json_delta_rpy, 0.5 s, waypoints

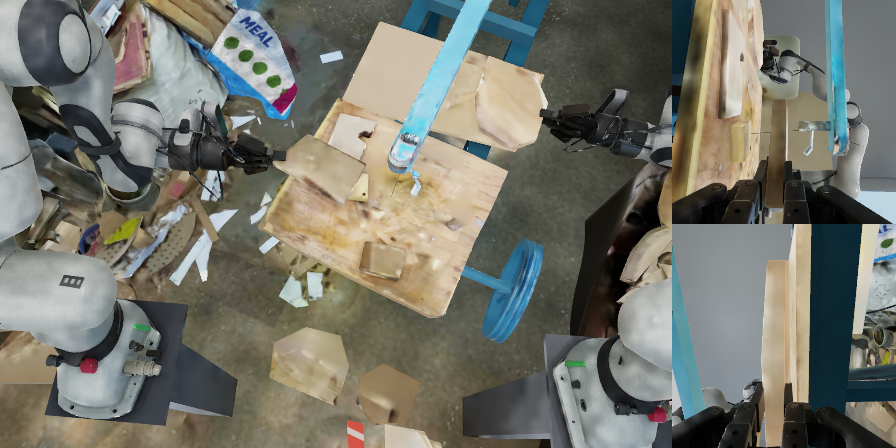R 605 -415 -18, 20 98 -1, -2 -1 -100, 19. L 386 186 76, -1 -100 1, 1 1 100, 16. Camera -157 29 1057, 38 3 -92, 8 -100 1

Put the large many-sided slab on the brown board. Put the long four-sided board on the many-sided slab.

{"right": {"position": {"x": -2.9, "y": -22.6, "z": -7.3}, "rotation": {"roll": -0.7, "pitch": -0.2, "yaw": -0.4}, "grip": 0.69}, "left": {"position": {"x": 113.0, "y": -82.6, "z": -0.3}, "rotation": {"roll": 0.3, "pitch": 0.1, "yaw": 0.4}, "grip": 0.00}}
